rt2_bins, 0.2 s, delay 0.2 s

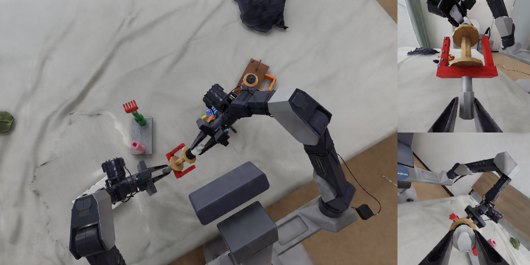R 337 -32 225, -24 88 -41, 69 45 56, 30. L 339 98 116, -8 -90 -44, -100 7 5, 21. Camera 222 29 1070, 19 -11 -98, -50 -87 0

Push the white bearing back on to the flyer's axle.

0 128 130 126 128 128 128 255 128 128 128 128 128 128 255
